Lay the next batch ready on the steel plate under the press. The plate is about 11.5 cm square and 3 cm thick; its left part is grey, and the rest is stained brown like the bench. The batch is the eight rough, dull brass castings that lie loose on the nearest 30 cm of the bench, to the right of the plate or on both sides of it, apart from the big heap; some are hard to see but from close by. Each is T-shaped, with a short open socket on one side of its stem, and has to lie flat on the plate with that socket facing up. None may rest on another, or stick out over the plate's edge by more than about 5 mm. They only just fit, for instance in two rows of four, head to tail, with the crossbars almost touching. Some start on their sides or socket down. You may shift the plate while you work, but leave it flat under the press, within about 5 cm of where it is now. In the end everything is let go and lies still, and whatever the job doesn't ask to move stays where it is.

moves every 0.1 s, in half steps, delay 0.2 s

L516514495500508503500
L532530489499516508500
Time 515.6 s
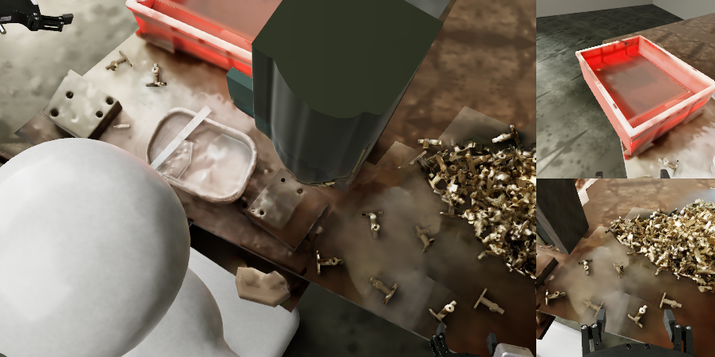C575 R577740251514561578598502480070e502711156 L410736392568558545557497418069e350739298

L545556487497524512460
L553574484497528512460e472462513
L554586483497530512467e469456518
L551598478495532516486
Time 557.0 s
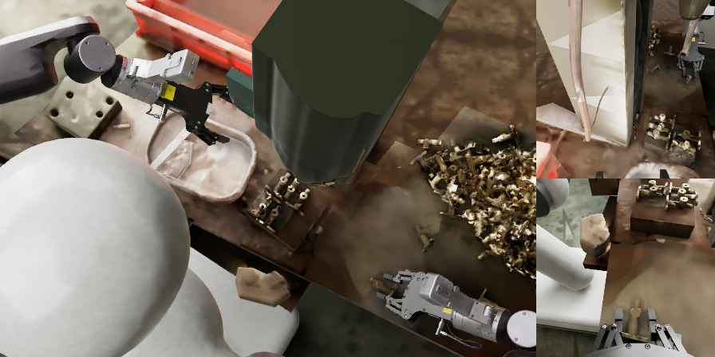C575 R555784273424556534541500591029e564705197 L484755344581557483479501402068e355718334

hold
hold
hold
hold
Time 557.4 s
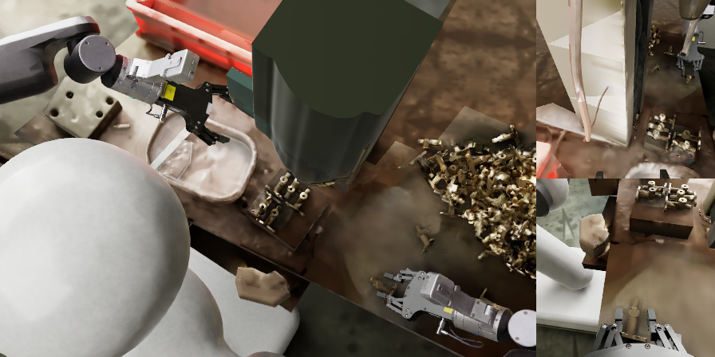C575 R555783273424556534541500591029e564705198 L484755344581557483479501402068e355718334

hold
R491512504
R483524510
R480522507
R484514505
R491508501500498500471
R494504502500498500471
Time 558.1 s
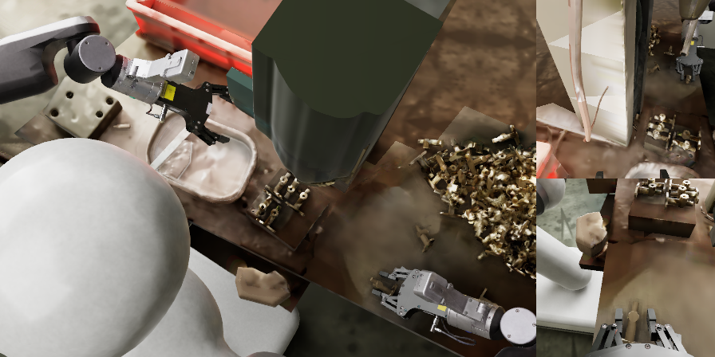C575 R553787274425556534541500591029e564707198 L484755344581557483479501402068e355718334

R497502500500500500483
R497502500500500500488
R497502500500500500488
R497502500500500500488
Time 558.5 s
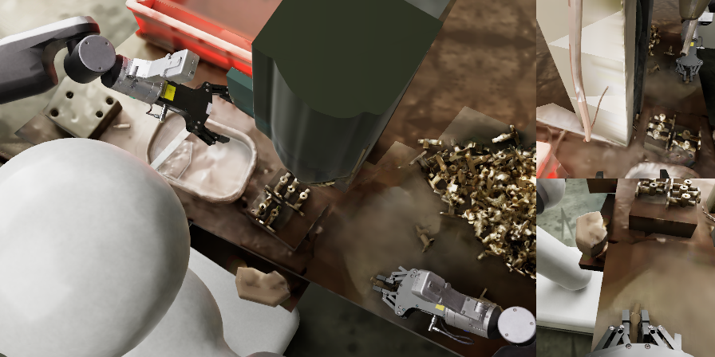C575 R552787274424556534541499591014e564706198 L484755344581557483479501402068e355718334

R497494500
R499484498
R506472501516500491490
R510462503533500484490
R513468498550498471490
R515478497565496457490
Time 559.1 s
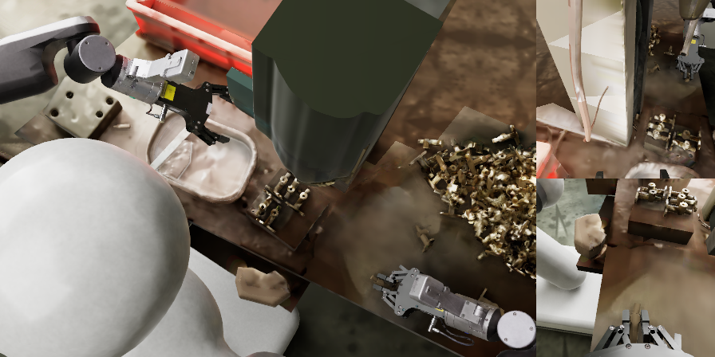C575 R553782275428556541540486590014e563702195 L484755344581557483479501402068e355718334

R513484488566490452490
R512484489570486444490
R510480490579478432490e481446474
R507474490587468419490e481448474
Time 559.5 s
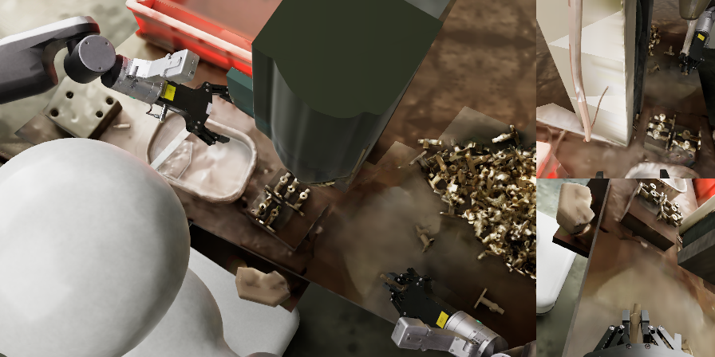C575 R557781276441556559529447580013e561693189 L484755344581557483479501402068e355718334

R503468488593456407490e482452479
R493460488599444398490e485460483
R482456486598434394490e489470488
R473462480591432394490e495484496
